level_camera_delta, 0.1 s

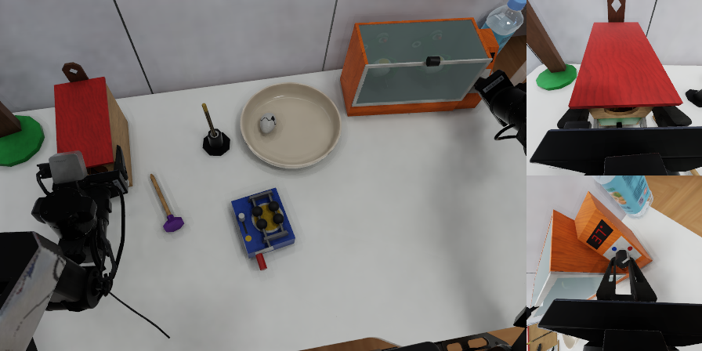R 440 595 504, -5 50 86, 70 63 -32, 22. L -306 590 337, -20 18 96, 98 0 21, 85. Camera 673, 0 89 45, 100 0 0

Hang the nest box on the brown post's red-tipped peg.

R501500500500501500515 L500500500500500500466
